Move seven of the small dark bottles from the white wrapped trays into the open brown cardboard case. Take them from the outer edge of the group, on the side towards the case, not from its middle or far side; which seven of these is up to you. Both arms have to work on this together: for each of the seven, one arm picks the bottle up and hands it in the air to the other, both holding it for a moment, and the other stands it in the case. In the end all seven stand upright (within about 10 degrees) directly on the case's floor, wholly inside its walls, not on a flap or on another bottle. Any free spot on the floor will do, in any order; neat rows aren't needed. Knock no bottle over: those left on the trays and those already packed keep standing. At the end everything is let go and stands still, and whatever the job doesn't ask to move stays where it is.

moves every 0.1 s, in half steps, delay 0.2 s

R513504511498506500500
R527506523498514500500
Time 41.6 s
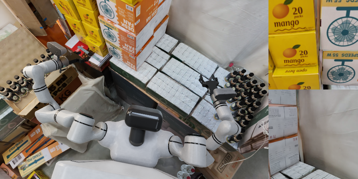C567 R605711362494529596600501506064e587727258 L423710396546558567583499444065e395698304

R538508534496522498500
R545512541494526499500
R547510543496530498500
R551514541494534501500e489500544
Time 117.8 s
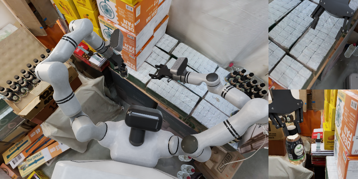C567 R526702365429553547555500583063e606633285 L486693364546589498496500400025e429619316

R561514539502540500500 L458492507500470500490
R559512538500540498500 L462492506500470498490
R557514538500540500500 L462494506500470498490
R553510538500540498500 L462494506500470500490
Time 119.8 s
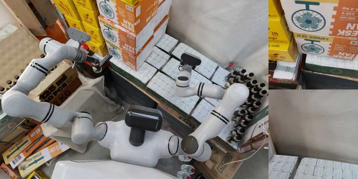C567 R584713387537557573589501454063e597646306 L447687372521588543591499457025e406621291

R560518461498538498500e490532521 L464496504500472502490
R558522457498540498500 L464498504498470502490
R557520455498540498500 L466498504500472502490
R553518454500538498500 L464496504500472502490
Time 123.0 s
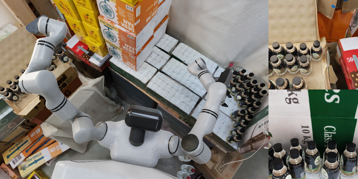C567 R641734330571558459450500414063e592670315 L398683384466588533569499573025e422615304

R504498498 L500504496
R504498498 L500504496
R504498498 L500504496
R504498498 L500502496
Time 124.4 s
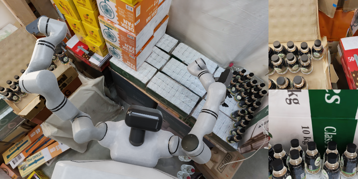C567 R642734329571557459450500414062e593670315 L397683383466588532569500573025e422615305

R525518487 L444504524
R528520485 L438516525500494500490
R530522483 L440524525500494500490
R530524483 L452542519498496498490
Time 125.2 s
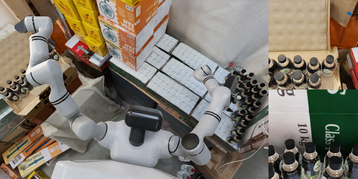C567 R652742323571557458449499414057e599674310 L378692391466589530565499576025e420623316

R530526481 L498566500500500496490
R528526483 L498564498
R526522485 L500562500
R519512490 L500542500
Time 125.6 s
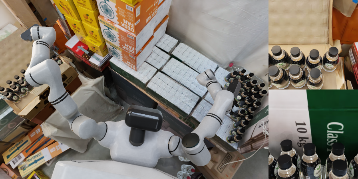C567 R658747319571557458449500414057e602678307 L378706391468590530565498576025e418624317

R513508494 L498532500500500498490
R511508495 L500532500
R509508495 L502532500
R508506497 L500524502
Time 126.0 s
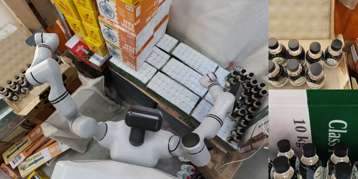C567 R662750317571557458449499414057e604679305 L378715391469590530564497576025e418626318

R508504499 L500518500500500498490
R506504497 L502516500
R506504497 L500516502
R506506499 L502516502
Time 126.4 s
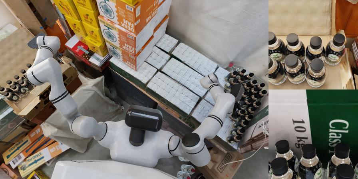C567 R663751316571557458449500414057e604680305 L378720391469590530564497576025e417627319

R506504499 L502516500
R506504497 L500514500
R502504500 L498508500
hold
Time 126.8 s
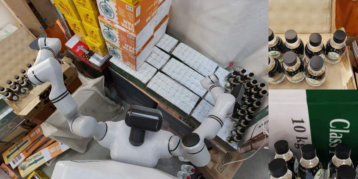C567 R664752316571557458449500414057e604680304 L378723391470591530565497576025e417628320

hold
hold
R500500502502498500460 L500500502500500498521
R500500502502498500460 L500500502500500498521
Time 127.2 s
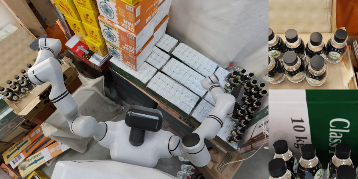C567 R664752315571557458449499414057e605680304 L378723391470591530565497576025e417628320

R502498500500500500460 L502502500500500500517
R502498500500500500460
R500500500500500500460
hold
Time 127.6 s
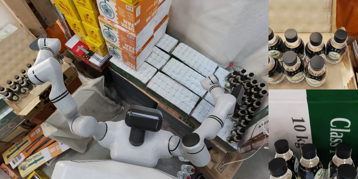C567 R664752316571557459450500414046e605680304 L378724391470591530564496576044e417629320

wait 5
R491482507 L504482498
R481466514500496500490 L508464495
R473456529502488500490 L517448492502506500500
R468456534500482500490 L523440491502512500500
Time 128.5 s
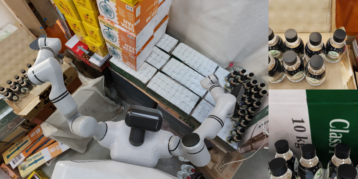C567 R663750316571557459450500413046e605679304 L379722391470591529565497576044e417627319

R462460542500476500490 L531444490502518500500
R461466547500474500490 L533452490502520500500
R461470551500470498490 L537460490500522500500
R459472551502468498490 L541464491500524500500
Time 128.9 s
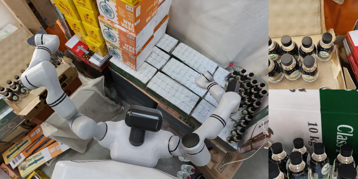C567 R656743324576558469463499407046e606673304 L384711389473590533572497569044e416623312

R459478551500466500490 L545468491502528500500
R460480553500464500490 L545472491502530500500
R460482555502464498490e502496500 L545476491502530498500
R460484557502464498490e502498498 L545480491502530498500
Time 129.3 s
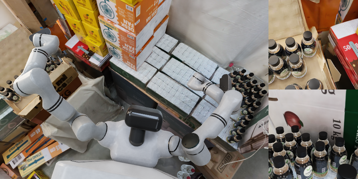C567 R647739335581558489486500401046e606669305 L393704387479590537584498554044e414620305

R458490555500462500490 L543484489502528500500
R456492555500460500490 L543484489502528500500
R458488555500462500490 L545486491502530500500
R456488555500462500490 L543488491502528500500
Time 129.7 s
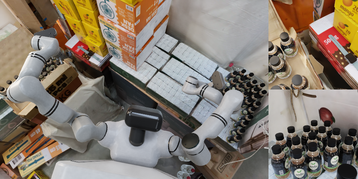C567 R638736346581557511514500401046e605667305 L402701384488590541594497534044e410620299

R454488555502462500490 L543488489500528500500
R454488553502462500490 L543488489500530500500
R451488552502462498490 L545488489500530498500
R449486550502462498490e511498489 L545488489502528498500
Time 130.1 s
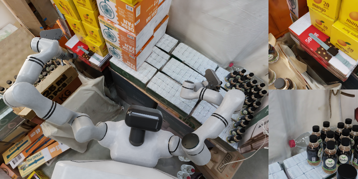C567 R629735356576558530537500407046e606665304 L410699383495590543599498516044e408621295

R447486548500460500490e514498484 L545488491502528498500
R451488544500462500490 L545490489500528498500
R450486542502464500490 L545490489500528498500
R444486542502464500490 L545488491502530500500
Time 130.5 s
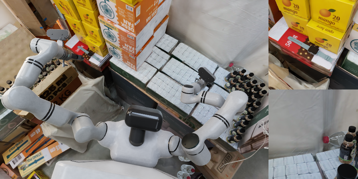C567 R618733367564557551562499422046e607664302 L420697381505590544600498493045e406621293

R444486538500464500490 L545488491502528500500
R442484537500464500490 L545488489500528498500
R441482535502464500490 L545490489500530498500
R441482533502464500490e514496480 L545490489502528498500
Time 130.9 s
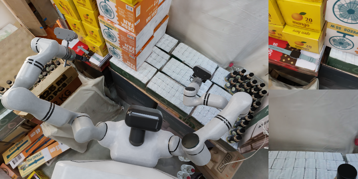C567 R605731376546558567583499444046e609661299 L430695378515590542595498469045e406621293

R441484529502466500490e514498480 L545492487500528500500
R438484525502468502490 L545490489500528500500
R434482521502466500490 L545488491500528498500
R434478519502464500490 L545490489500530498500
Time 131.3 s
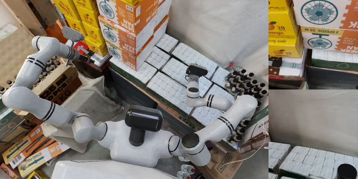C567 R592728382527557577594500467046e612659296 L439693376524589538586499449045e407621294

R433480512502462500490 L545492487500528500500
R434478507504462502490e515492472 L543492489500528500500
R434480499502462502490e515494472 L543490489500530500500
R435482495502464500490 L543492489500528498500
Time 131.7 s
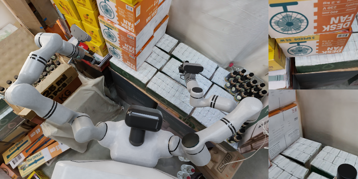C567 R578725386505556582600500494046e613655292 L449690374532589532573499431045e409620296

R437480491502464500490 L545492487500528498500
R436478487502462500490 L543492487498528500500
R440478483502464502490 L545492489498530500500
R437476481502462502490 L545494489500530500500
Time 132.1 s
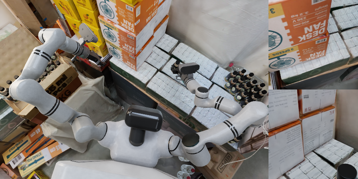C567 R565722385485556582598500518046e615653288 L456689372538589526558499419045e412619299

R439478477502462500490 L545494487500528498500
R439474475502464502490 L545494487500528498500
R436476471500464502490 L545496487498528500500
R438474471502464500490 L547496487498530500500
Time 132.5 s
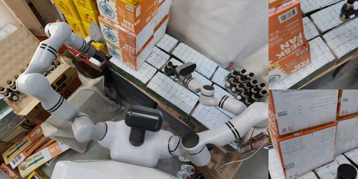C567 R551718379460555573588500548046e614646285 L467687369543589517536500407045e417618305

R436470469502462500490 L547498487500530500500
R436472467502462500490 L547498487500528498500
R434470469502464500490 L549500486498528498500
R436476465500464500490 L551502486498530500500
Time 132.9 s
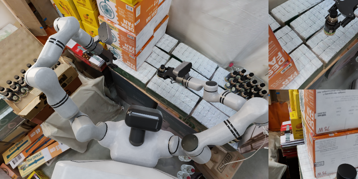C567 R539715372443556560573500569046e609638287 L477685367546589507515500401045e423618311

R436480465502464498490 L553506484498530500500
R436482467502466498490 L553506484500528498500
R434482469500466498490 L551510484500526500500
R432482471500468498490 L551512484498526500500
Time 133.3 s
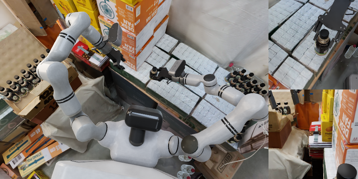C567 R528711366431556546556500583046e605635290 L486685365546589498496500400045e429620317

R435484477500472498490 L547518485498522500500
R444486482500478500490 L539520486498516500500
R454488487500484500490 L531514490500512498500
R463490490500490500490 L526514495500508498500
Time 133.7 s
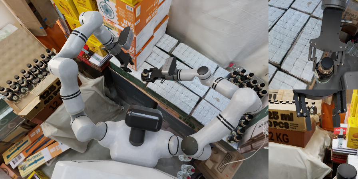C567 R514707361423557529535500594046e600635296 L497688361545589489477500403045e437622323

R469492495500492500490 L520514496
R476494499 L515512494500504500500
R478494498500496500490 L514508496
R482496498 L514506496500504498500
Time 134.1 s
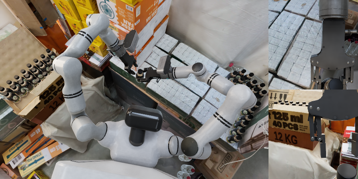C567 R507706359422558524529500596046e596635300 L501691360545589487472500404045e440623325

R486496500e499508506 L512508497
R490496501e501508506 L510510497
R492498501 L510510497
R492498503 L508508497
